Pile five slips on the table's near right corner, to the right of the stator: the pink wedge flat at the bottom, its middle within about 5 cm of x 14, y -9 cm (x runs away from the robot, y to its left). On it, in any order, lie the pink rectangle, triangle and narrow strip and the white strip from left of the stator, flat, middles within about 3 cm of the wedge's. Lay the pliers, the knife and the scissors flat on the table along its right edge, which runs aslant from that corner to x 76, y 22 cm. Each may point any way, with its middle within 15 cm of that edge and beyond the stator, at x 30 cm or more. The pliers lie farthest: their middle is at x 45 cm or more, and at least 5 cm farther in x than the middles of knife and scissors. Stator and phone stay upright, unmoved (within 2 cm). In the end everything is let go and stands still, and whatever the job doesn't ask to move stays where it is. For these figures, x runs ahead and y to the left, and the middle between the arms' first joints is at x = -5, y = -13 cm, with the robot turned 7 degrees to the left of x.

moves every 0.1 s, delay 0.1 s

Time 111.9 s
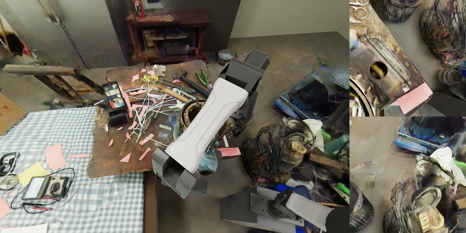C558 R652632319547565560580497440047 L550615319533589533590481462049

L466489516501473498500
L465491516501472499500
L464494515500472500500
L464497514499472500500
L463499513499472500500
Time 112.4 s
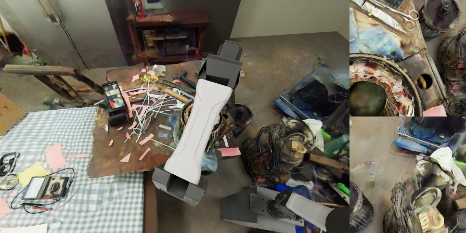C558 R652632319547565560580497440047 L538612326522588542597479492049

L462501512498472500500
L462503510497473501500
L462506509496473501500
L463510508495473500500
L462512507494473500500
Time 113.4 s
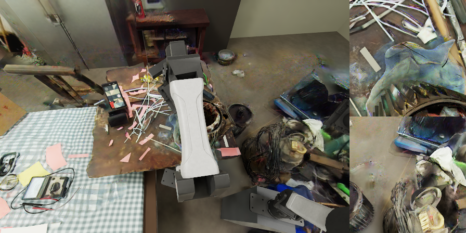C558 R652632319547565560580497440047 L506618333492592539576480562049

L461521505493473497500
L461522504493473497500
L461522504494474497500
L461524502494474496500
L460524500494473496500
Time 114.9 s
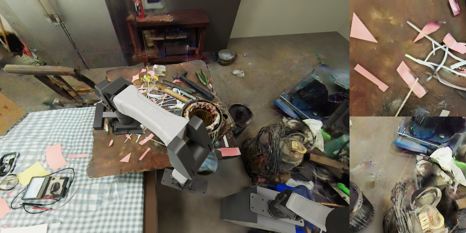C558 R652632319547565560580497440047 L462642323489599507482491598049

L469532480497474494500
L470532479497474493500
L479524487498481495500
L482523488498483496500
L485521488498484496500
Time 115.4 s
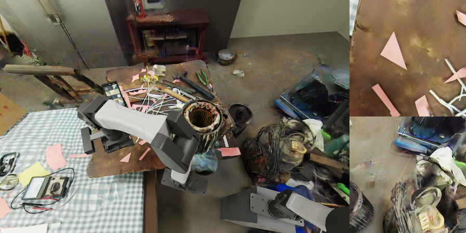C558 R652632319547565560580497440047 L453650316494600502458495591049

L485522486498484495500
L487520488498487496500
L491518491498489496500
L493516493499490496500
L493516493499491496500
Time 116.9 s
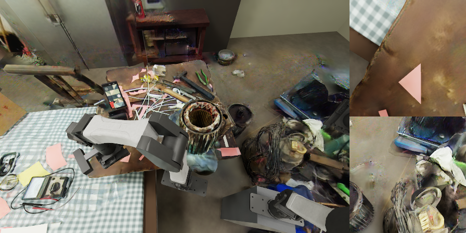C558 R652632319547565560580497440047 L446658308500600500436500577049

L500508499499498498500
L499505499
L499502499
hold
hold
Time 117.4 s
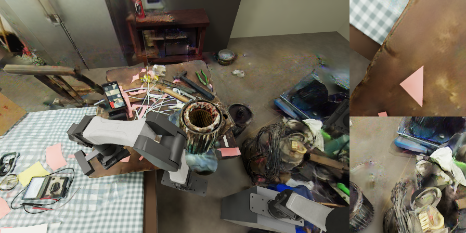C558 R652632319547565560580497440047 L446660308501600499435502576049

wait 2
L494509496
L488519493
L484528491
L483532491
L487521495501503501500
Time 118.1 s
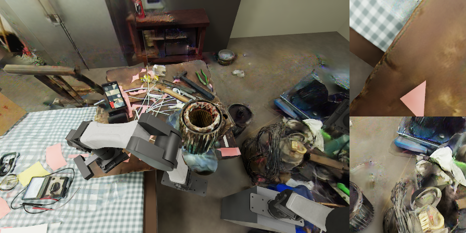C558 R652632319547565560580497440047 L443668305504600499433504574049

L490519498501504502500
L493518500501504503500
L496520500501503502500
L497515500
L496512500
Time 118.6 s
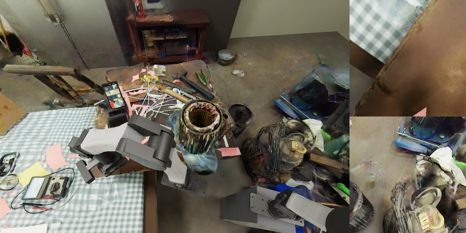C558 R652632319547565560580497440047 L441675304503600499434503575049

L496510501500502502500
L498511501
L499511500
L499509501
L499508501
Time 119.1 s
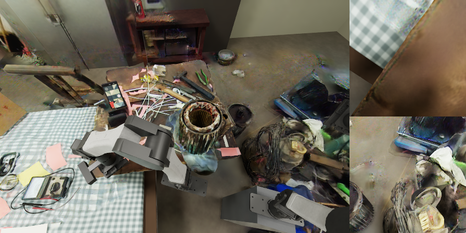C558 R652632319547565560580497440047 L441678304502600499434502575049

L499509501
L500509501
L500507501
L500503501
hold
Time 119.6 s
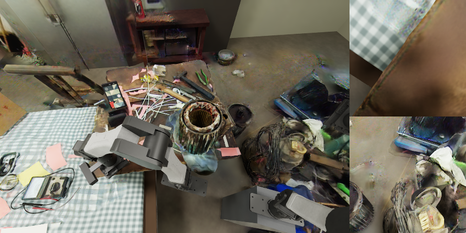C558 R652632319547565560580497440047 L441681304502600499434502575049

hold
hold
hold
hold
L499501500501501500495
L499501500500501500495
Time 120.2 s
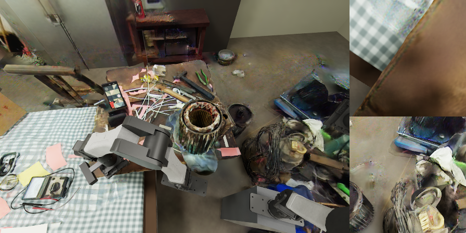C558 R652632319547565560580497440047 L440681304501600500435501576044

L500501500500500500495
L502501499500500499495
L501501499500500499495
L502501499499500499495
L504501498499500498495
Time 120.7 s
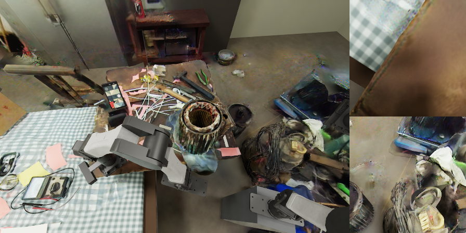C558 R652632319547565560580497440047 L439681305500600501435499576037

L505501497498500498495
L504501498499500498495
L504501498499500498495
L504501498499500498495
L504501498499500498495
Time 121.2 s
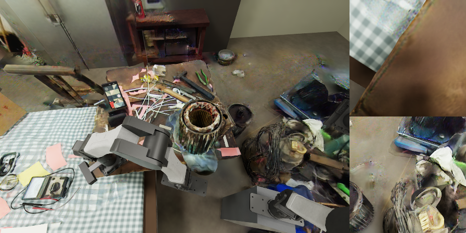C558 R652632319547565560580497440047 L440681304500600501435500576029

L503501499499500499495
L502501499499500499495
L502501499499500499508
L502501498
L502501498
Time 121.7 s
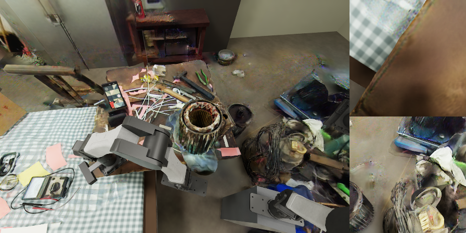C558 R652632319547565560580497440047 L440681304500600501435500576029

L502501498
L502501498
L502501498
L503492501499501500500
L503483503499503500500
L504471509499508502500
L505459515500512504500
L502450523502516509500
L501444525504517512500
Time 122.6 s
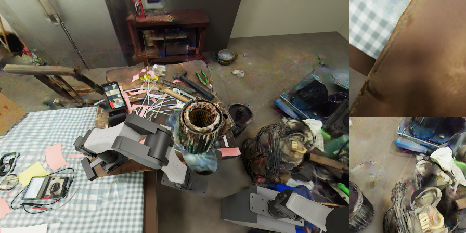C558 R652632319547565560580497440047 L443675307503600498443503582029

L504445526505519512500
L508448525504519511500
L512451525504520511500
L514452525505521511500
L516451524505521511500
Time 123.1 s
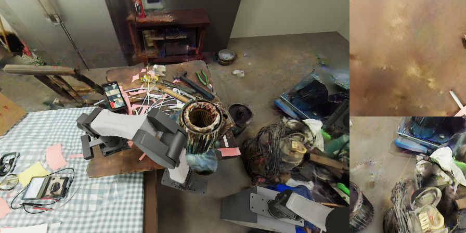C558 R652632319547565560580497440047 L449659318492600503469495595029

L517451523505521511500
L519452523506521511500
L522453521506522511500
L525454520506522511500
L526454519507522511500
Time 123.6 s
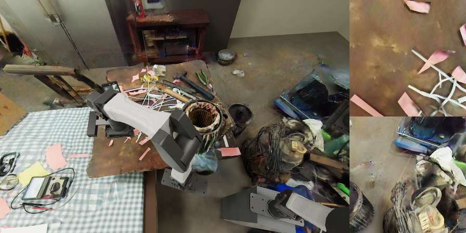C558 R652632319547565560580497440047 L457647326485598509494490599029

L528455518507522511500
L529456517508522511500
L531457515508523511500
L532457514509523510500
L533458513509523510500
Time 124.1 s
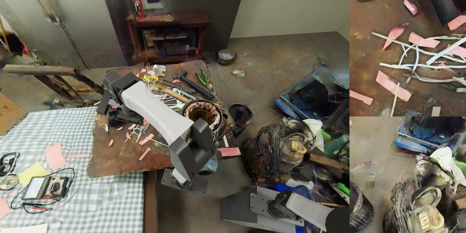C558 R652632319547565560580497440047 L470636333480596520526485596029

L534459512509523509500
L537460510510524509500
L538461508510524508500
L540462506511524507500
L540462505511524507500
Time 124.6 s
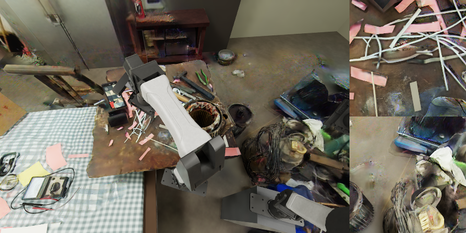C558 R652632319547565560580497440047 L485625337480592534558483580029

L541464504511525506500
L543465503511525505500
L544467501511525504500
L544468499512526503500
L544470496511526502500
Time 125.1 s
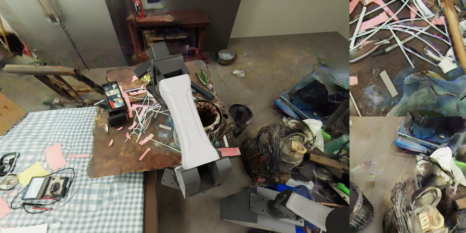C558 R652632319547565560580497440047 L500617339488588546580482557029

L544471495511526502500
L545473494511526501500
L545475493510526501500
L544477491509526500500
L544478490509527499500
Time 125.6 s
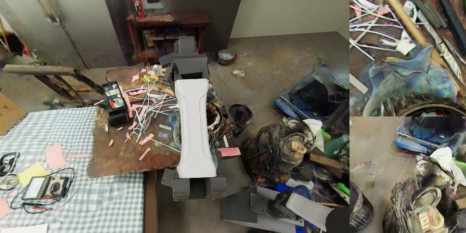C558 R652632319547565560580497440047 L518613338503585553595482525029

L543482488508527499500
L543484486507527498500
L543487485506527498500
L542490485505526498500
L542494485503526499500
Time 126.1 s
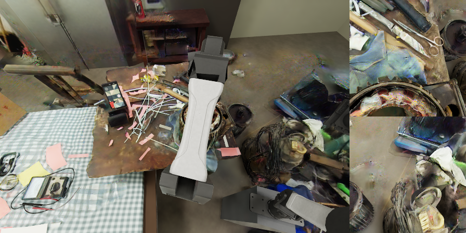C558 R652632319547565560580497440047 L534612333520585550598483489029

L541498485501526499500
L541504485499526500500
L540508485499525501500
L538512483498525501500
L537515482497525502500
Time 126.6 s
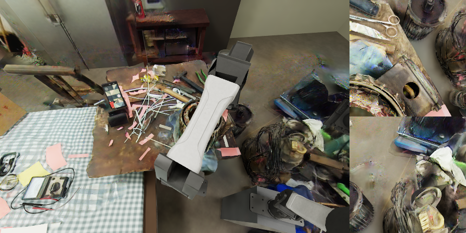C558 R652632319547565560580497440047 L550617326531588536589486457029

L535517483497524502500
L534519482497524503500
L531521481497524503500
L530522481498524504500
L528524482498524504500
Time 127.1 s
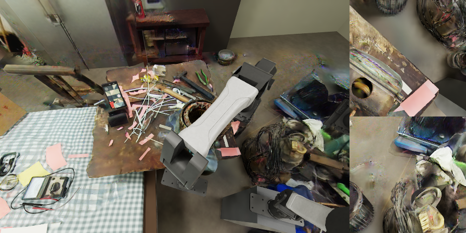C558 R652632319547565560580497440047 L561628317529594518573491432029

L526525482498524504500
L523527484498524505500
L521528485498524506500
L518529488499524506500
L515530491500524506500
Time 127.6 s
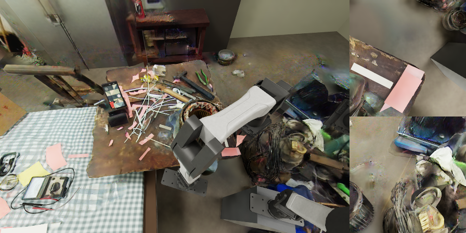C558 R652632319547565560580497440047 L567642309518598504549494413029

L512532496501524506500
L510533500502524506500
L508535506502524506500
L507536510503524506500
L507536513503522504500
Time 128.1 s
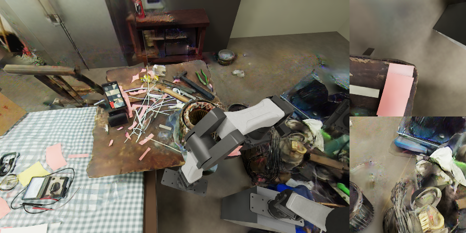C558 R652632319547565560580497440047 L567660307501600497520497402029

L507533513503519502500
L507524512503514499500
L509518510503510497500
L509515509503507496500
L509514508503506496500
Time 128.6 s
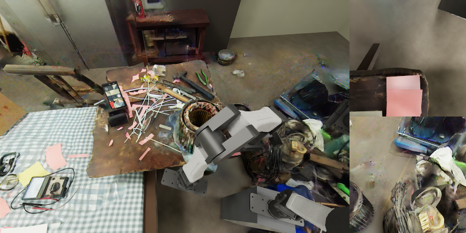C558 R652632319547565560580497440047 L565670309495600498505498400029

L508513507502505497500
L508509506502504496500
L509507505502502496500
L508506504502501496500
L507506504502501496500
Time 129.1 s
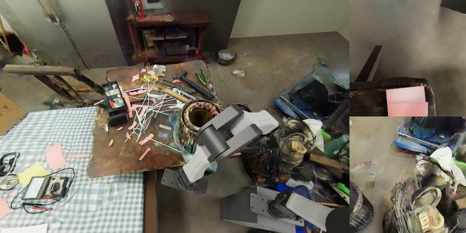C558 R652632319547565560580497440047 L565675310495600498502498400029

L507507503501501496500
L507506503501501496500
L508503503501501496500
L508500503501500496500
L508498503501500496500
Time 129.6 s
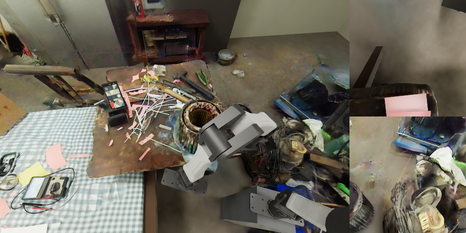C558 R652632319547565560580497440047 L565677310495600499501499400029

L507498502501500496500
L507498502501500497500
L507497502501500497500
L506497502501500497500
L505497502
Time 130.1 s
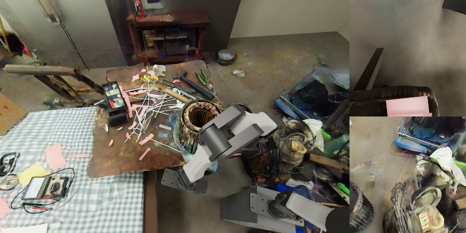C558 R652632319547565560580497440047 L566678311496600499501499400029

L505497501
L504497501
L503497501
L502497501
L502497501
L502497501
L502497501
L502497501
L502497501
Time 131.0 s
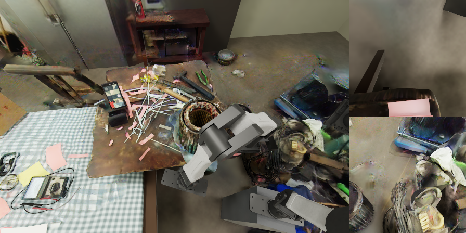C558 R652632319547565560580497440047 L566677311497600500501500400029

L501498500
hold
hold
hold
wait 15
L499500500500500500514
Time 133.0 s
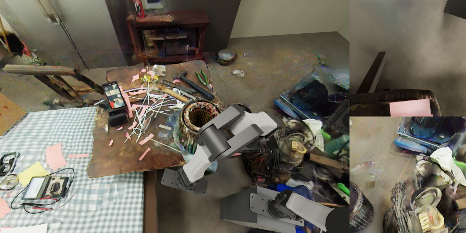C558 R652632319547565560580497440047 L567677311498600500501500400029

L499500500500500500512
L499500500500500500506
hold
hold
hold
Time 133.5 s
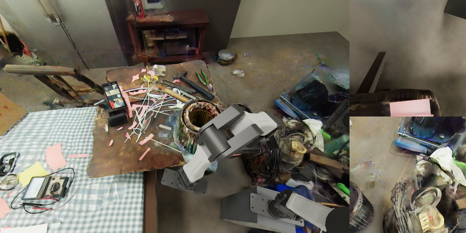C558 R652632319547565560580497440047 L567677311498600500501500400039

hold
L501491500
L502481500
L507468499500497498500
L513458499500495496500
L518455498500492493500
L519457495499489492500
L518460496499485491500
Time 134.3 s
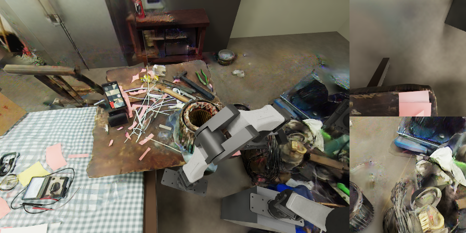C558 R652632319547565560580497440047 L573663312506600503506502400039

L519461498498482489500
L517461506499479488500
L515460512500477487500
L508462520501476487500
L504463525501475487500
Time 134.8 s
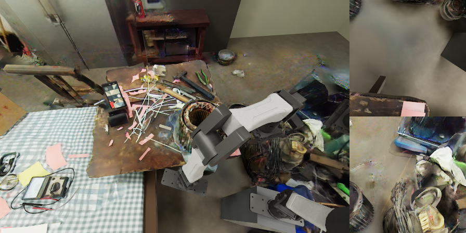C558 R652632319547565560580497440047 L580648316521597508529501404039

L498466528501476488500
L495467530501476489500
L491470531502476490500
L488472532502477491500
L484475532502477492500
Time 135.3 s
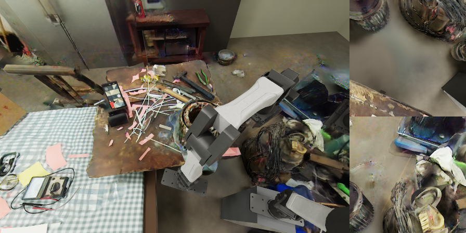C558 R652632319547565560580497440047 L579637329531593520556499417039

L481477533502477493500
L478480533502476494500
L475481533501476494500
L473483532501476494500
L470485532501475495500
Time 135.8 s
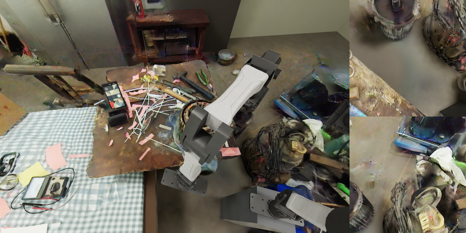C558 R652632319547565560580497440047 L570630343531590531578494438039

L469489530500475496500
L468490529500475496500
L466494527499475496500
L464497526498475497500
L463500524498475497500
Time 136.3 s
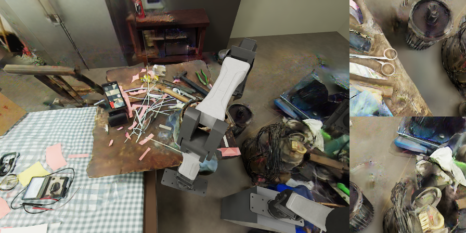C558 R652632319547565560580497440047 L557628354525589539593490465039

L462503522497475498500
L461507519496475498500
L461511517494475498500
L460516514493475498500
L460521510491475498500
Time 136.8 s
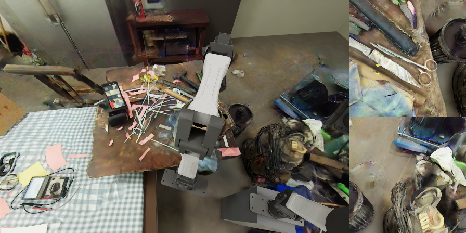C558 R652632319547565560580497440047 L541628362515589543599485496039

L459526506489474498500
L460527504489474498500
L460529501488474498500
L461531499487474498500
L462532495487474497500
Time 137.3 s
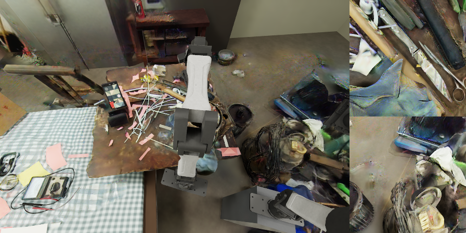C558 R652632319547565560580497440047 L523635364504593537593483533039

L462533492486474497500
L464532488486474497500
L466531487486474497500
L468532484486474497500
L469532481485474496500
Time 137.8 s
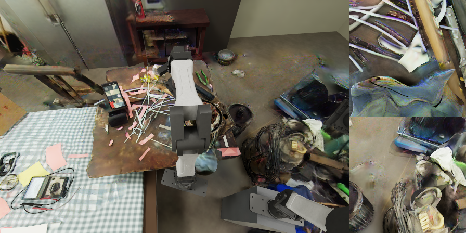C558 R652632319547565560580497440046 L510643360498596526579485560039

L470532478485475496500
L472531477485475496500
L482524483488482497500
L486522483489484497500
L488521484490485497500
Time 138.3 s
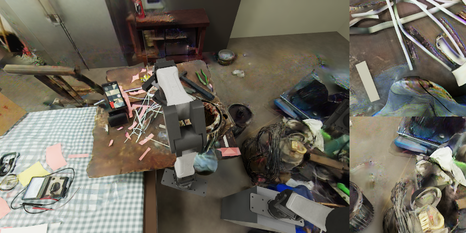C558 R652632319547565560580497440046 L500651354497599514559491580039

L488522482489484497500
L489517487491487497500
L491514489492489498500
L493514489493491498500
L494515488492491498500
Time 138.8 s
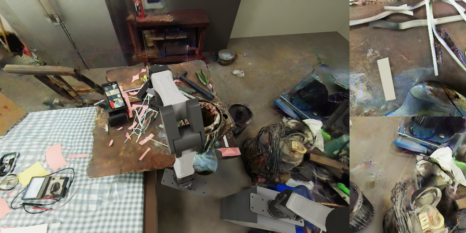C558 R652632319547565560580497440046 L497655349498600507547495588039

L494514488492491498500
L494512490493492498500
L494513490493492498500
L495513489493492498500
L496512491493494498500
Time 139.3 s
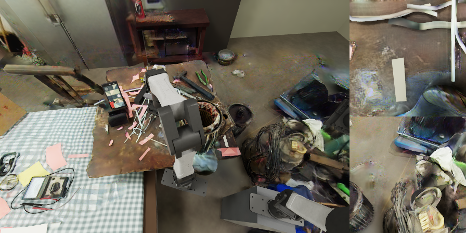C558 R652632319547565560580497440046 L495657347499600503539497592039

L497510493494496498500
L498508495495497499500
L498508495495498499500
L499508496495498499500
L499508496495498499500
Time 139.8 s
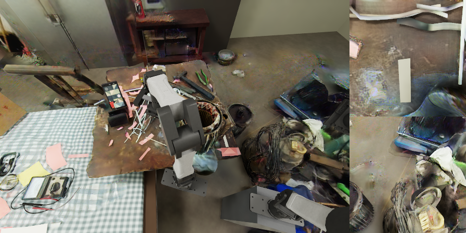C558 R652632319547565560580497440046 L494658346500600502537498593039

L499507496496498499500
L499504497497499500500
L499502498
hold
hold
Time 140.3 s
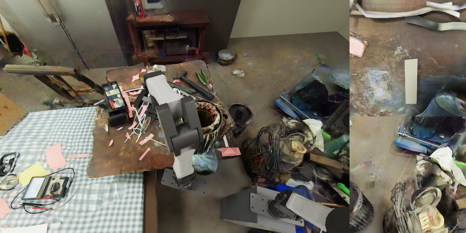C558 R652632319547565560580497440046 L494660345500600498536502593039

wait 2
L493509504
L487518508
L482527511
L480531512
L486521510503502501500
